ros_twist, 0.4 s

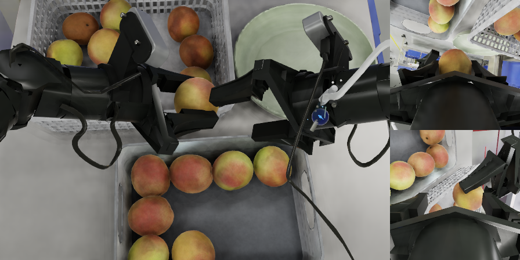R 321 -42 164, 17 80 -57, 8 57 82, 79. L 345 14 155, 24 -82 -53, 91 38 -18, 50. Camera 3 1 726, 47 2 -88, 1 -100 -2

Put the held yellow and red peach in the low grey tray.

right_twist: {linear: {x: 0.008, y: -0.003, z: 0.005}, angular: {x: 0.03, y: 0.02, z: -0.04}}
right_gripper: {position: 0.080}
left_twist: {linear: {x: -0.007, y: -0.004, z: 0.001}, angular: {x: -0.04, y: 0.02, z: 0.01}}
left_gripper: {position: 0.045}
